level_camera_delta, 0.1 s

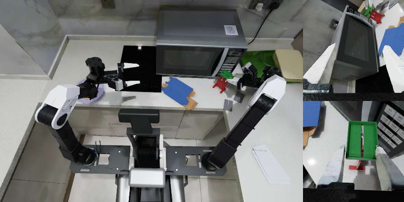R 447 743 572, -62 46 64, 72 0 69, 51. L -85 595 480, 97 12 19, -1 88 -47, 77. Camera 888, -2 87 49, 100 2 0

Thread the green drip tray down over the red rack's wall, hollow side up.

R499507501499500499489 L500500500500500500501
